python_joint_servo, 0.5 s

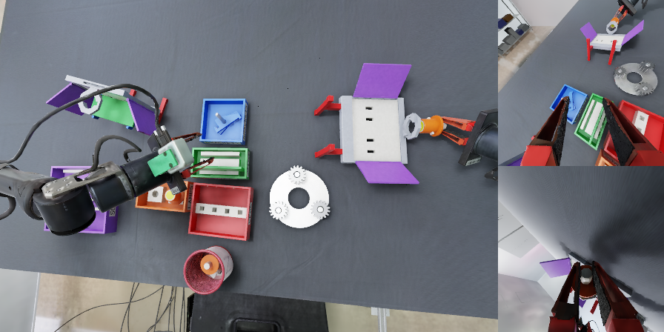R joints 5 112 -110 71 -33 31, 461 -502 37, 55 53 -64, -80 12 -59, 15. L joints -22 149 -47 63 63 -40, 397 -21 186, 46 -63 -62, -88 -40 -25, 45. Camera 297 -210 676, 13 19 -97, 1 -98 -19
right.servo_j([0.090, 1.952, -1.927, 1.236, -0.571, 0.545])
right.gripper.move(0.015)
left.servo_j([-0.381, 2.609, -0.813, 1.091, 1.095, -0.689])
left.gripper.move(0.045)

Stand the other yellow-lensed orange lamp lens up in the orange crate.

right.servo_j([0.261, 1.883, -1.828, 0.896, -0.696, 0.948])
right.gripper.move(0.000)
left.servo_j([-0.252, 2.591, -0.674, 1.416, 1.054, -0.682])
left.gripper.move(0.046)
